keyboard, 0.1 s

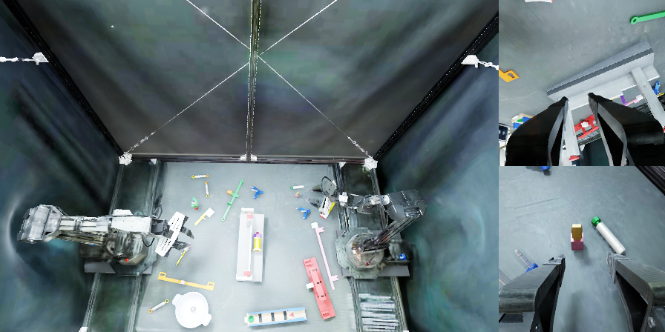R 291 1200 460, -79 50 35, 40 -1 92, 38. L -192 1076 228, 45 89 1, 42 -22 88, 18. Camera 1244, 2 89 45, 100 -2 0

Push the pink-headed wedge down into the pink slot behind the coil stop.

-
